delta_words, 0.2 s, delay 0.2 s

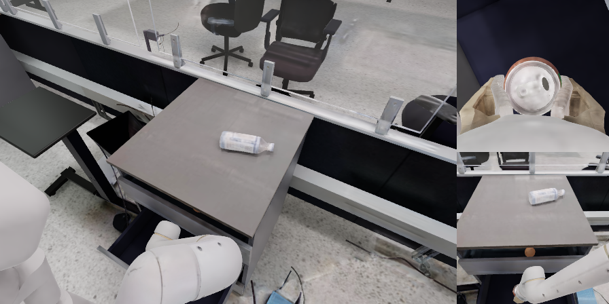R -258 1059 407, -18 94 30, 81 -4 59, 67. Camera 735, 0 75 66, 100 0 0

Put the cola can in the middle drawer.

R left 7 down 57 near 2 ccw 3 tipleft 3 close 11
